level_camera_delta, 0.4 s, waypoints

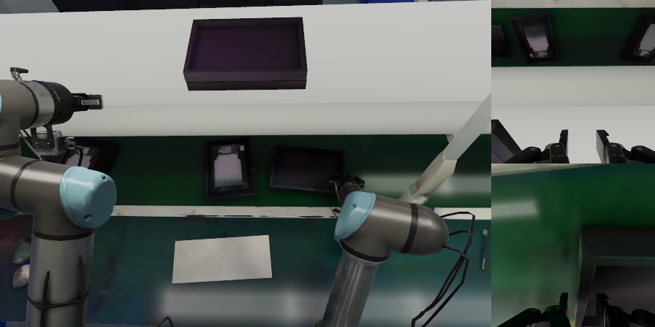R 345 1189 678, 10 66 75, -99 0 14, 34. L -363 507 490, 2 71 70, -100 0 3, 35. Camera 1223, -4 84 53, 100 5 0

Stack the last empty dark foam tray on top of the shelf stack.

R499502501500500500499 L500500500500500500499
